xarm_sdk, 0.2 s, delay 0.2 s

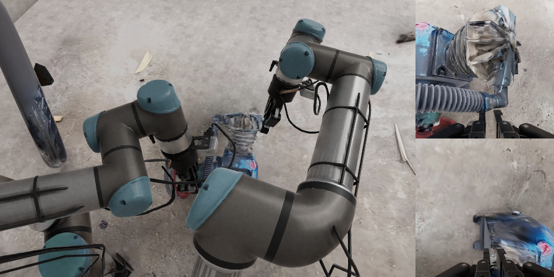R 599 35 222, -40 5 -92, -84 -41 35, 13. L 315 92 244, -4 -28 -96, -89 -43 16, 14. Camera 37 -134 1011, 46 31 -83, 55 -83 0
right.set_servo_cartesian([598.5, 34.9, 221.9, 159.3, 11.7, -68.4])
right.set_gripper_position(126)
left.set_servo_cartesian([315.0, 91.5, 243.7, 170.3, -13.1, -61.6])
left.set_gripper_position(131)

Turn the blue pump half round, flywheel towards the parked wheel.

right.set_servo_cartesian([597.9, 45.5, 217.1, 159.4, 11.7, -65.2])
right.set_gripper_position(131)
left.set_servo_cartesian([310.8, 76.3, 246.5, 170.2, -13.7, -57.6])
left.set_gripper_position(125)
